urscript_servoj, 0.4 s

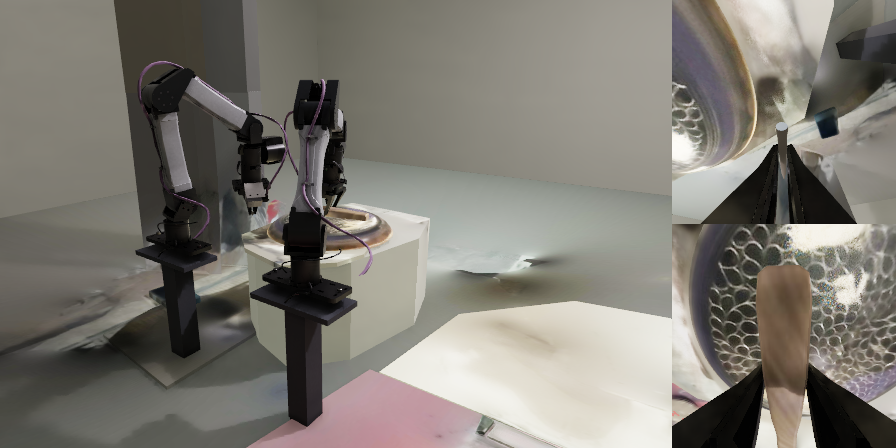R joints 28 120 96 -62 -6 -71, 356 -7 89, 0 11 -99, 99 16 2, 40. L joints -15 84 50 -54 -6 109, 232 178 85, 6 10 -99, -84 55 1, 8. Camera -694 -806 455, 77 56 -30, 59 -81 0
servoj([0.4953, 2.1028, 1.6739, -1.0860, -0.1006, -1.2315]) # right
rq_move(142) # right
servoj([-0.2544, 1.4591, 0.8673, -0.9492, -0.1097, 1.9002]) # left
rq_move(232) # left

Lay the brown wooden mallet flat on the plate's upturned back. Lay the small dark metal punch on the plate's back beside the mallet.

servoj([0.5351, 2.3719, 2.0964, -1.2718, -0.0901, -1.1587]) # right
rq_move(255) # right
servoj([-0.2544, 1.4591, 0.8674, -0.9492, -0.1084, 1.9002]) # left
rq_move(255) # left
